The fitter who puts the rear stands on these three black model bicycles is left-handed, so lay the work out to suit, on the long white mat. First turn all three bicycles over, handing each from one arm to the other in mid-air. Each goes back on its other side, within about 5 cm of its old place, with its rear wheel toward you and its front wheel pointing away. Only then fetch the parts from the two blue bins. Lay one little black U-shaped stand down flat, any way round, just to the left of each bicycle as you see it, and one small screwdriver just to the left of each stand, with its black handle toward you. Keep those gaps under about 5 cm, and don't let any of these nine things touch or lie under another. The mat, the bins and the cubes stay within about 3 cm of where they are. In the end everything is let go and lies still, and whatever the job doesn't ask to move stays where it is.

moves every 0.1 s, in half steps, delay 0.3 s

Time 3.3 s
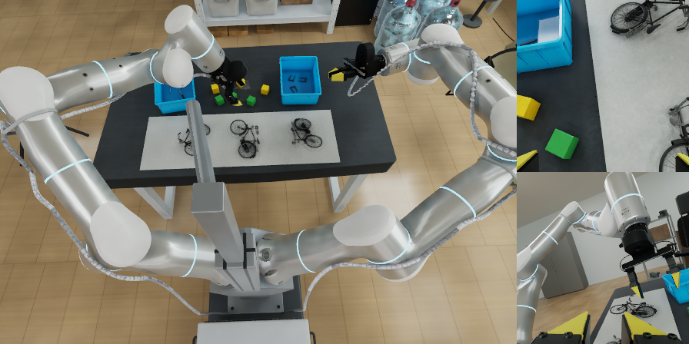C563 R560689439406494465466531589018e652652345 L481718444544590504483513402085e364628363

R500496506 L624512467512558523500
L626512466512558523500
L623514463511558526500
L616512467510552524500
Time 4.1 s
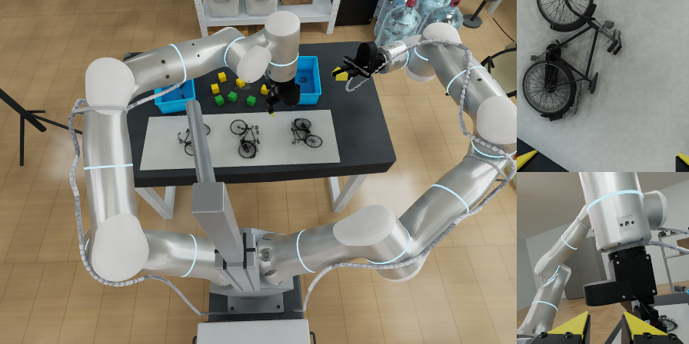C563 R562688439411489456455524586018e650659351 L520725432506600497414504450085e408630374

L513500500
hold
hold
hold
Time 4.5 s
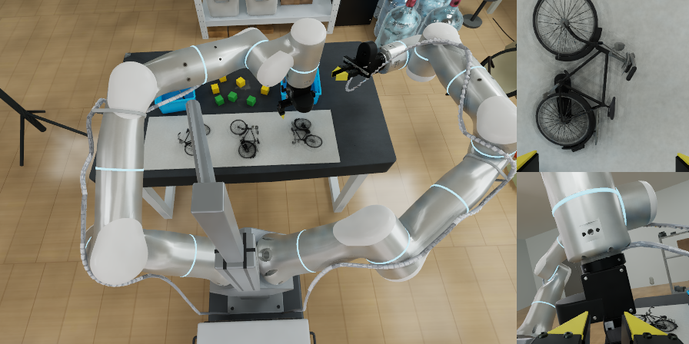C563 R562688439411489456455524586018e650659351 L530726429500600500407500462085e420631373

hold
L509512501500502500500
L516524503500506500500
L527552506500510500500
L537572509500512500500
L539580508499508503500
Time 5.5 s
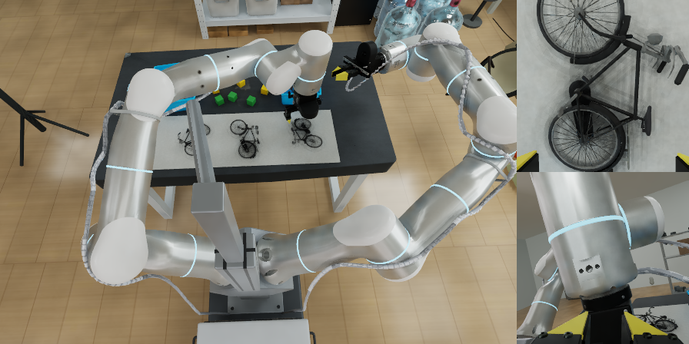C563 R562688439411489456455524586018e650659351 L538738431500600500405500470085e428640376

L507534508
L500530506
L497524505
L494514506
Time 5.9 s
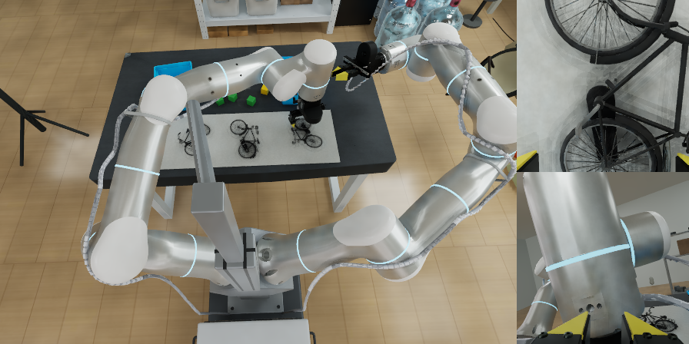C563 R562688439411489456455524586018e650659351 L542746432501600500404500471085e433646377

L493508504
L493506504
L493506504
L493504504
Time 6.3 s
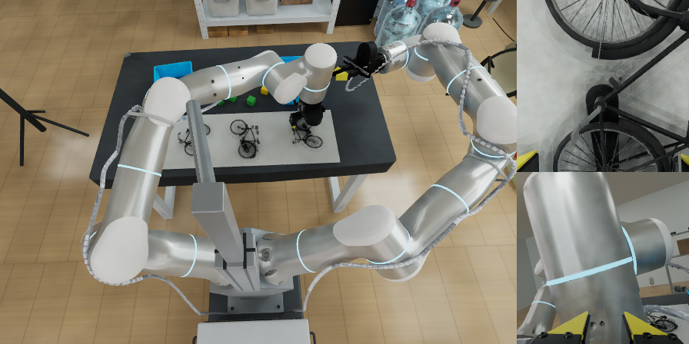C563 R562688439411489456455524586018e650659351 L543750432500600499404500471085e435648377

L493504504
L495504504
hold
hold
hold
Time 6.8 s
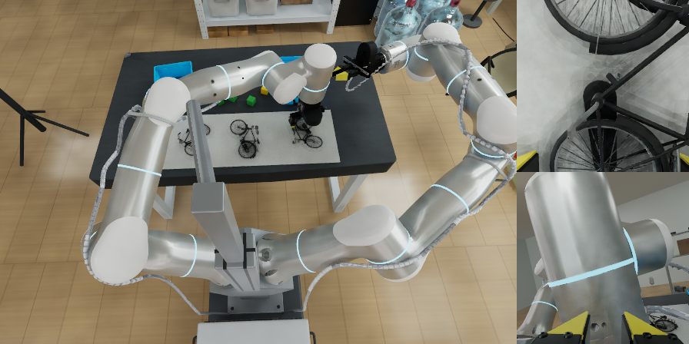C563 R562688439411489456455524586018e650659351 L542750432500600500404500471085e434648377

hold
L500500500500500500460
L500500500500500500460
L500500500500500500460
L500500500500500500460
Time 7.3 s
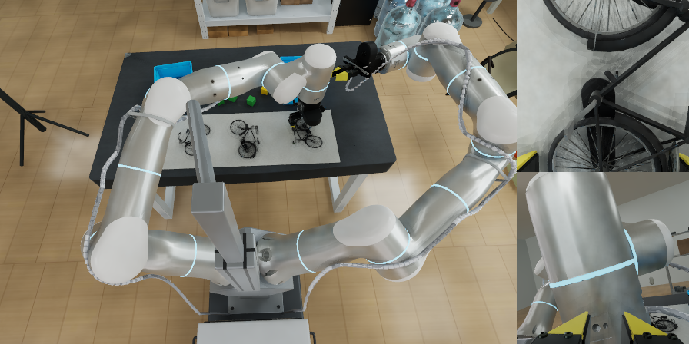C563 R562688439411489456455524586018e650659351 L542750432500600500404500471081e434648377

L500500500500500500460
L500480500
L500462500
L497420497496494495490
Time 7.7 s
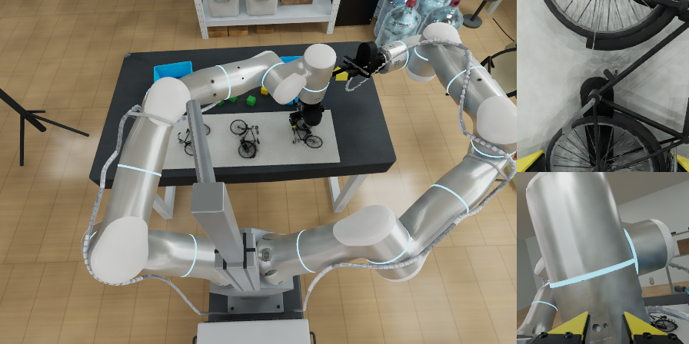C563 R562688439411489456455524586018e650659351 L542750432500600500404500471076e434648377

L496388493492488488490
L484382491482474477490
L470396487472462467490
L453428486466458463490
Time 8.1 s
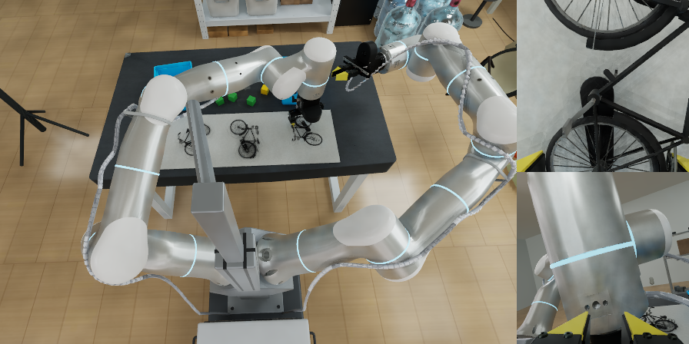C563 R562688439411489456455524586018e650659351 L540743431500600497405500468076e431645377

L444448485464456463490
R490498495 L444456477464458463490
R480498490 L447454474464458463490
R458494476 L448454471463458464490
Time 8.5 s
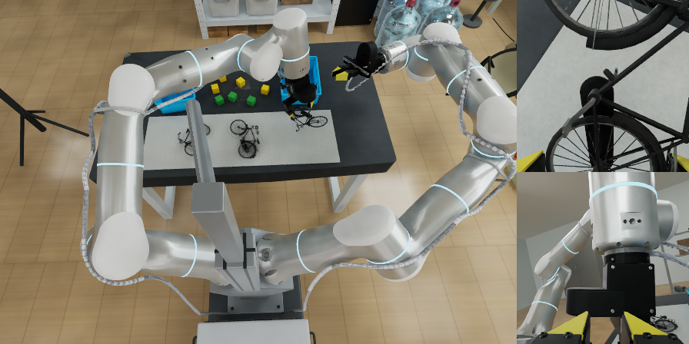C563 R562688439411489456455523586018e650659351 L536725429525595482419511443076e412640379

R443490469 L448454471464458462490
R425486453 L447456469464458462490
R413484447 L446458465463460464490
R406484441 L448456465463460464490
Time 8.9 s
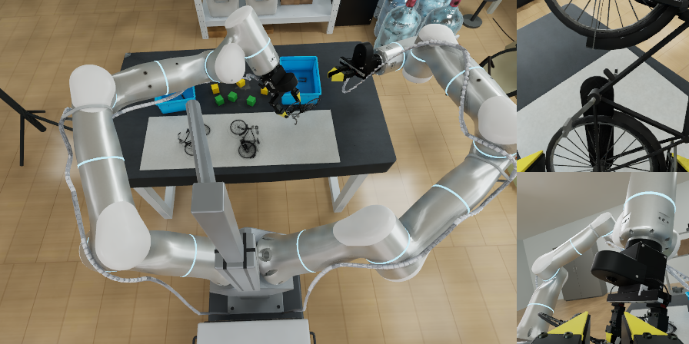C563 R557688437410488458456524587018e650657350 L527716426556579474445511417076e385645380

R406486441 L450454464464460463490
R409486444 L451456462464460463490
R412486445 L452454459464460462490
R426488451 L459458459467464465490
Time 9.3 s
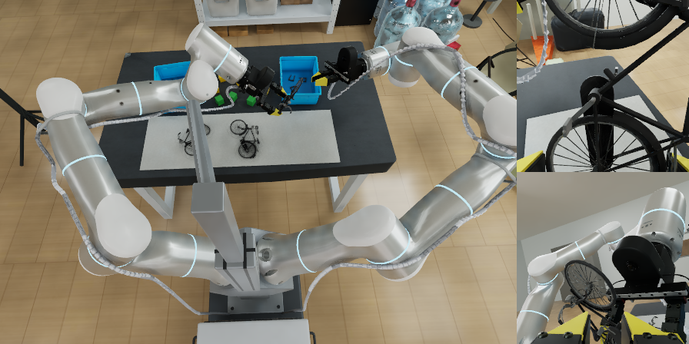C563 R541686430410488458457524587018e650652347 L518708424581554480477499403076e362654376

R439490457 L463460460470470468490
R459492472 L476468466480480477490
R472494480 L487474473486488484490
R486496490 L497480484492496490490
